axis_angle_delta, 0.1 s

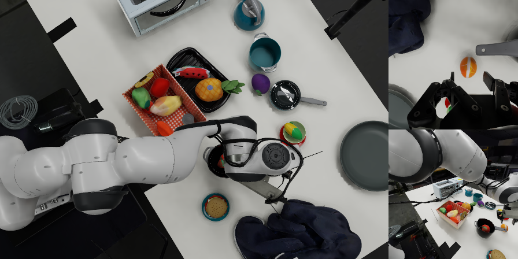R 658 -378 92, 8 -14 -99, -42 89 -16, 62. Camera 440 -251 1375, 6 9 -99, 84 -55 0

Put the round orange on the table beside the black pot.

position: -0.4 -0.1 3.4; rotation: -0.52 0.74 0.43 0.9; gripper: 6.2
